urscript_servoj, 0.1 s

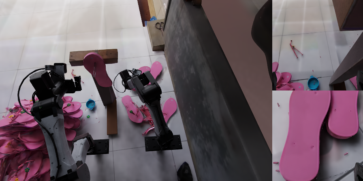R joints 26 132 72 -4 32 43, 458 -84 123, 57 -31 -76, -43 -90 5, 98. L joints 18 52 65 -48 16 11, 277 251 494, 84 -1 -54, -2 -100 -1, 98. Camera -112 -48 1089, 46 -3 -89, -6 -100 0
servoj([0.4548, 2.3021, 1.2560, -0.0631, 0.5590, 0.7493]) # right
rq_move(0) # right
servoj([0.3140, 0.9078, 1.1425, -0.8340, 0.2743, 0.1870]) # left
rq_move(0) # left

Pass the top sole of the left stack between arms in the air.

servoj([0.4891, 2.4380, 1.3366, 0.0111, 0.6296, 0.8247]) # right
